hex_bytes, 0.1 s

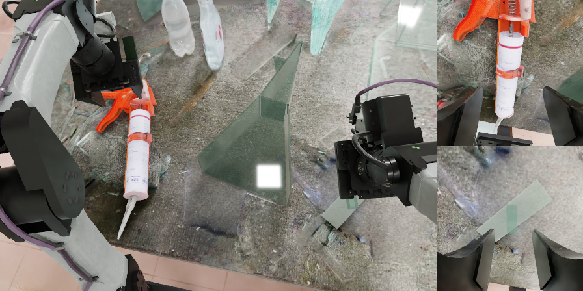R 202 642 240, -1 92 40, 100 0 3, 48. L -257 555 424, -2 95 32, 99 -3 16, 75. Camera 709, -9 88 47, 100 10 0

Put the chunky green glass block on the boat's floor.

7E17FE84380080080072D80080080080080080020B
